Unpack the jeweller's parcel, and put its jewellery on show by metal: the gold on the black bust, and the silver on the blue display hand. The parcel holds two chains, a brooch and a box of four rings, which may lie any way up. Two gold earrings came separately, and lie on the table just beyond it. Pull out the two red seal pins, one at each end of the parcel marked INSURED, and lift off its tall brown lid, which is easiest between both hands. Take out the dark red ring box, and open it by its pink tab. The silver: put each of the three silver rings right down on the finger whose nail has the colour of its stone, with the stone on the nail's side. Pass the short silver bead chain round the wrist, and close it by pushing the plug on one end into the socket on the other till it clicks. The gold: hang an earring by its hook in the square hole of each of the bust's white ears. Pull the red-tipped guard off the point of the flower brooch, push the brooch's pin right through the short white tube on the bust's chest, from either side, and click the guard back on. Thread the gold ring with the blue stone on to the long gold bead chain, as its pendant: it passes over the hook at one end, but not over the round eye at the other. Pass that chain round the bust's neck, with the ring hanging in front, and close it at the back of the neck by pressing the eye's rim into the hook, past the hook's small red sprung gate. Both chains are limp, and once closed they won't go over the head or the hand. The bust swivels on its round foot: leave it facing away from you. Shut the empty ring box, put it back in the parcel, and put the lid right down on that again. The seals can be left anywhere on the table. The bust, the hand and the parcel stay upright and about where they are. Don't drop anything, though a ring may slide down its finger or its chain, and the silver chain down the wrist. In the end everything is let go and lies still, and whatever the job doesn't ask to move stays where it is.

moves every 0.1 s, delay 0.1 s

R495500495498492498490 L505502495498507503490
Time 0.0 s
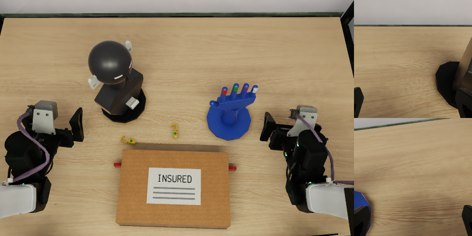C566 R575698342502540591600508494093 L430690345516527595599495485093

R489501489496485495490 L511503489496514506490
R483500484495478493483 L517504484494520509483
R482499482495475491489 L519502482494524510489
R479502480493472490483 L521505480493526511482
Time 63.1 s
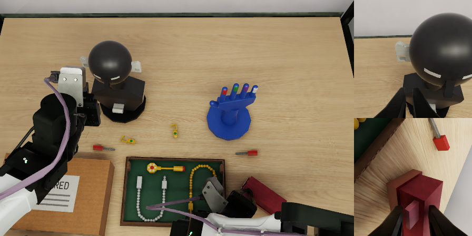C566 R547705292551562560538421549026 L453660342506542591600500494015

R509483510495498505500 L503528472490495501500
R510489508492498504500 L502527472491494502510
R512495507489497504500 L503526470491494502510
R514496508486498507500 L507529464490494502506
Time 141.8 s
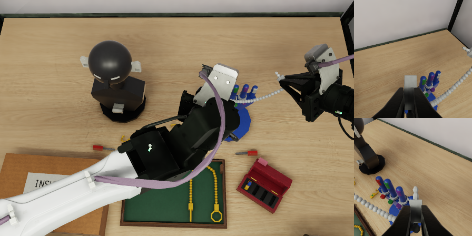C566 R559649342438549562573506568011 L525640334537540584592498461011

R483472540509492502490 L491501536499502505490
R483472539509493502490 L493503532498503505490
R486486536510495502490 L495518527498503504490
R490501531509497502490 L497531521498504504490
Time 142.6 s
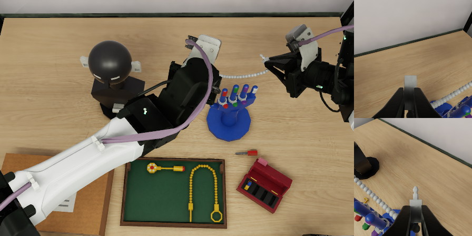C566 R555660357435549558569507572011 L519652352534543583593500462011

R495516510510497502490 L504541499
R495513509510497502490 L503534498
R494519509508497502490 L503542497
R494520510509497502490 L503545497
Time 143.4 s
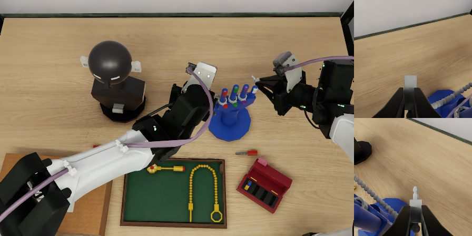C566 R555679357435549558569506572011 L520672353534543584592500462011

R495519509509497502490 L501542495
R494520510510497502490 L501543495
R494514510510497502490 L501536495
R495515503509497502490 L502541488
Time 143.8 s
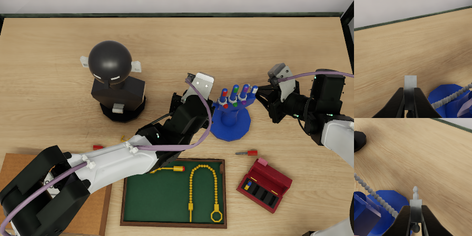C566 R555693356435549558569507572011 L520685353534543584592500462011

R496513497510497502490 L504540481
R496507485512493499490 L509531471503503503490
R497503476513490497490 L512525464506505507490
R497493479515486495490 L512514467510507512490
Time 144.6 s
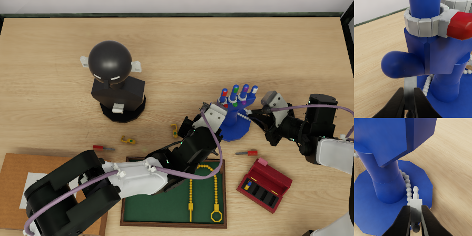C566 R554703345432550553559495581011 L527695343540536585586519452011

R495482494514484496490 L503508486518511525490
R495482494514482495490 L505507485518512525490
R496481493516480493490 L505507485519512525490
R494481492517478491490 L504508486519512525490
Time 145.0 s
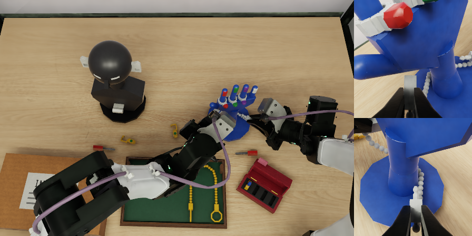C566 R553703342429551548549487586011 L529695341542531585576540448011

R492481490518475490490 L504509486518512525490
R491482492516476491490 L504508486518512524490
R490483494515477493490 L505507486518513524490
R489483494513479494490 L506507486518513524490
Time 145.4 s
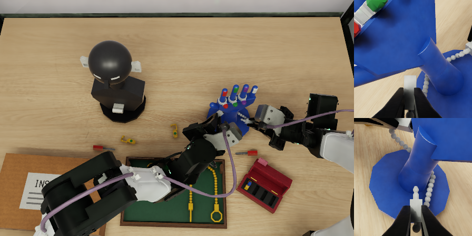C566 R552703339428556540529472592011 L531696340546524586558565451011

R488484494513480495490 L507509485518514524490
R488484494512481496490 L509509485517515524490
R487484496512481496490 L509509483517516524490
R487484497512481496490 L510509483517516524490
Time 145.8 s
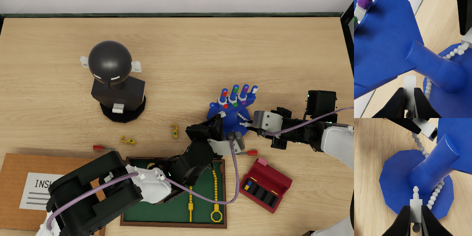C566 R551702337427559533513464592011 L532697339550520584538582458011

R487485498512481495490 L510508483517516524490
R488487498512482495490 L510509483517516524490
R489488497511482494490 L510509483517516524490
R491489499509486497490 L508508484513513518490
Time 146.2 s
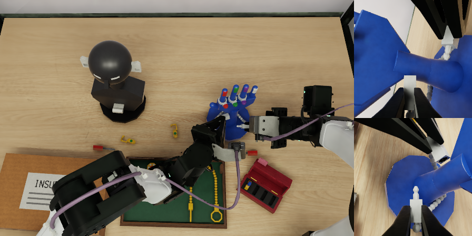C566 R549701335427562527496456590011 L535697338556518581515594469011

R492489501506490499490 L505509485508510513490
R494489502504494502490 L503509486504507508490
R494489503503495503490 L502509487501506505490
R494489504503496503490 L501509488500505503490
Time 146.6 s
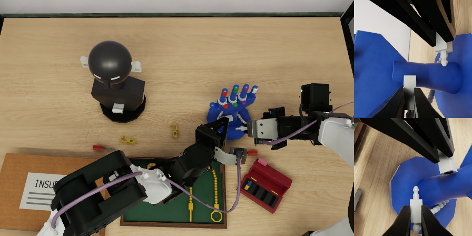C566 R549701334428564525490454588011 L536697337558517579506597475011

R494488504503496504490 L501510488499504503490
R494490504503497504490 L500508490499503502490
R494493501502498504490 L501505493
R495495499501498504490 L501502496
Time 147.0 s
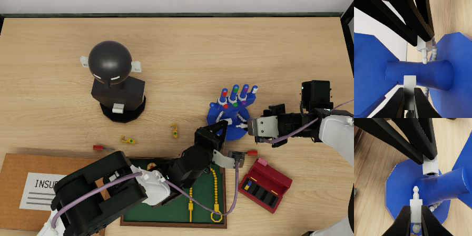C566 R548700336427563525488452587011 L535699336560519578503597474011

R496497499500499503490 L501500498
R498498500
hold
hold
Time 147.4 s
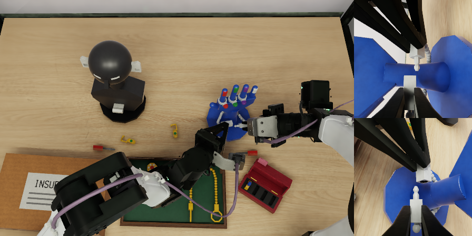C566 R547699335425561524488451586011 L536699335561519577502597474011

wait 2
R499497504500502499490
R498495508500503497490
R499495508500503498490
R501496507501503497490
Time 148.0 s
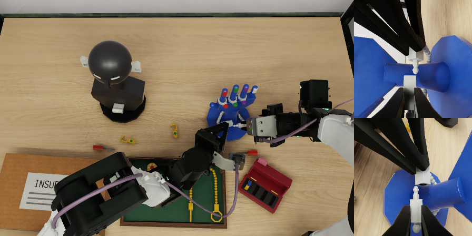C566 R546698336424561524488451586011 L536699335560519577502597474011

R503498505500503498490
R503499503500503498490
R503499503501502497490
R503499503501502497490
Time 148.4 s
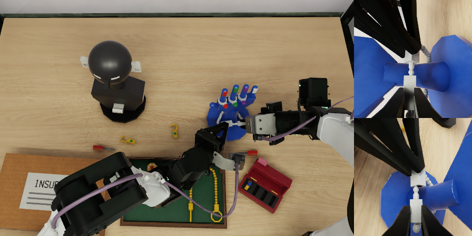C566 R546697336425561524488451587011 L536699335560519577502597474011

R503499503501502497490
R503498503
R502498503
R501497502
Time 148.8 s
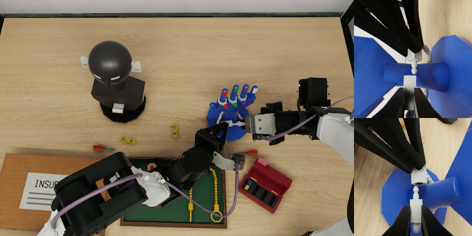C566 R546698337426563525489453587011 L536699335560519577502597474012

R500496502
R500497501
hold
hold
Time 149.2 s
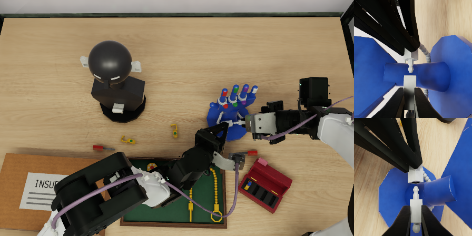C566 R546697337427563526489451587011 L536699335560519577503597474012

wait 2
R497500500499500501490
R494500499
R491500499498499502490
R490500499
R493500499
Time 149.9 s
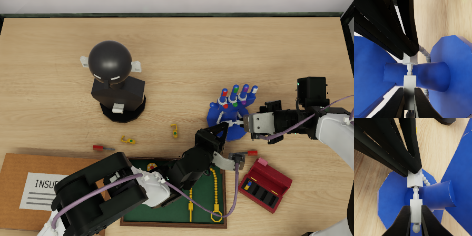C566 R545697337426563525488452587011 L536699335560519577503597474012

R496500500
hold
hold
hold
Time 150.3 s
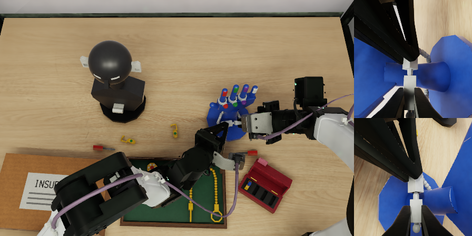C566 R544697337426563525488452587011 L536699335560519577503597474012

R497500499 L501500500
R494500499499499502490 L502500499500501500490
R492499498 L503499498
R491499498500498503490 L504499498500502500490
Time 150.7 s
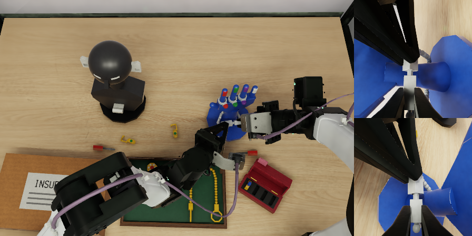C566 R543697337426563524489453587011 L536699335560519577503597474012

R490499497500498503490 L505499497500503499490
R489499496500497504490 L507499496500504499490
R489499495500497503490 L507499496499504499490
R491499495500498503490 L507499495499505499490
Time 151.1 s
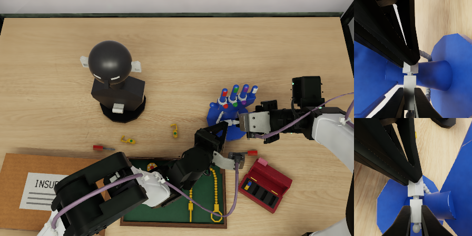C566 R542697337426562524489453587011 L535699335560518578503597475012

R493499496500498503490 L507500495499504500490
R494499496500498503490 L507499495499505500490
R494499496500498503490 L507500495499505500490
R494499496500498503490 L507500495499505500490
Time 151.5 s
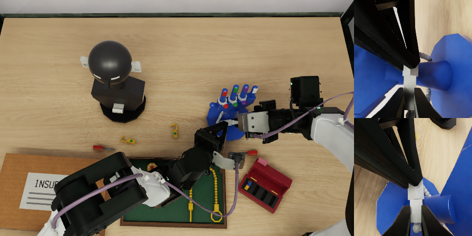C566 R542697337426562524489453587011 L535699335560518578504597474012

R494500496500498503490 L507500495499504500490
R495499496500498503490 L507499495500504500490
R495499496500498503490 L507499496500504499490
R495498496500498503490 L507498496500504499490
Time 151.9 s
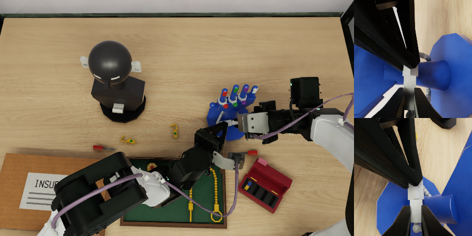C566 R542697337426562525489452587011 L535699335560519578503597474012

R495498496499498503490 L506498496500504499490
R495497496499498503490 L506497496500504499490
R495497496499498503490 L506497496500504499490
R495497496499498503490 L506497496500503499490
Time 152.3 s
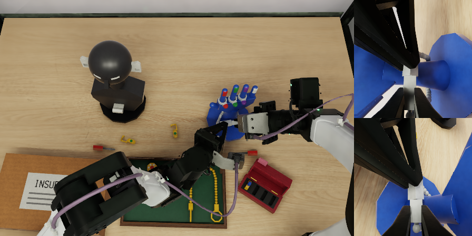C566 R542697337426562525489452587011 L535699335560519578503596474012

R495497496499498503490 L506497496500503499490
R495497496499498503490 L506497496500503499490
R495497496499498503490 L506497496500503499490
R497499498499499502490 L503498498500501499490
R499501500499500501490 L500499500500500500490
R499501500499500501514 L500499500500500500515
R499501500499500501509 L500499500500500500515
R499501500499500501508 L501499500500500500514
R504504500 L496498505501496500500
R508506501498503497500 L492498509501493500500
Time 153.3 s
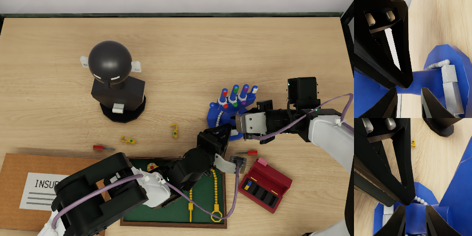C566 R539696337423559524488450586020 L538700332565520573501596472025

R507507500498502497500 L492497509501493500500
R506506500498502497500 L493497508501494500500
R506506500498502497500 L494497507501495500500
R506506500498502497500 L495497506501496500500
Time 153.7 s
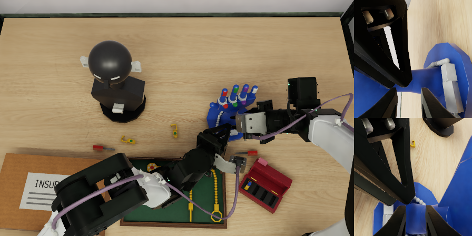C566 R539696337423559524488450586020 L537700333563520575502596473025

R505506500498502498500 L488492493
R504504500 L481488480
R502503499 L482488479
R500502499 L477487476495501498500
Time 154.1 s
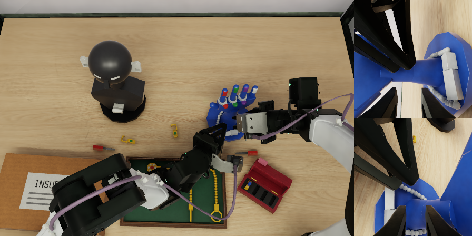C566 R541697337425561524489452587020 L532699331559522578500596472025

L476487475491502496500
L469497477483502497500
L470504479478503498500
L473510483474504498506
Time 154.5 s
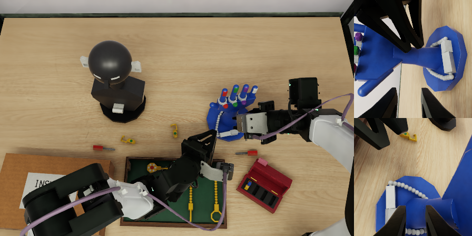C566 R541697337425561524489452587020 L526694325560526576505593464025

L471519484471504500506
L468526483469505502506
L469528480468505502500
R508493494500499500506 L469528478468506501500
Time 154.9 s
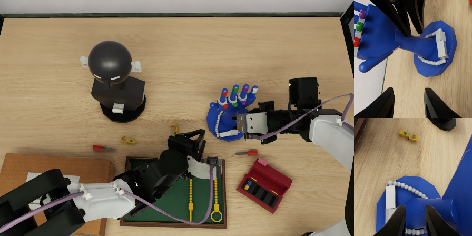C566 R541697337425561524489452587020 L519693324561538570509584447032

R516486489500499500506 L469528476467506501500
R517475480503500500505 L469529474467507501500
R513463475508500501500 L469528473467507501500
R490462472515499502500 L472527472469507501500
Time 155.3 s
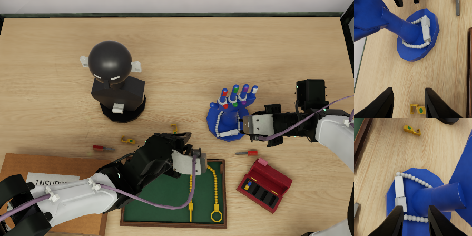C566 R546695333427563526492454589026 L509695322562554556510566425032

R473471472518499503500 L475525472471507501500
R461483475518500503500 L478524471473507501500
R454485488520502503500 L478522472473507500500
R455481501523505503500 L478519473474507499500
